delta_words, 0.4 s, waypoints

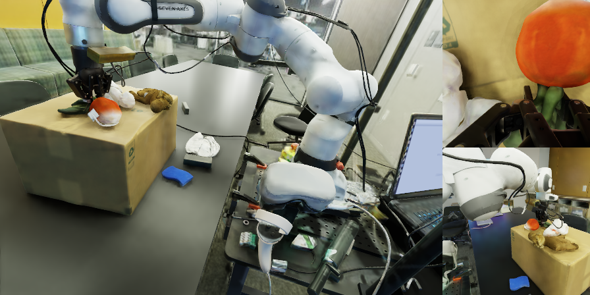R -350 271 638, 0 100 0, -34 0 -94, 30. Camera 566, 8 49 87, 99 -15 0

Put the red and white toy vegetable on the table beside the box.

R right 1 up 22 away 1 tipaway 0 close 30
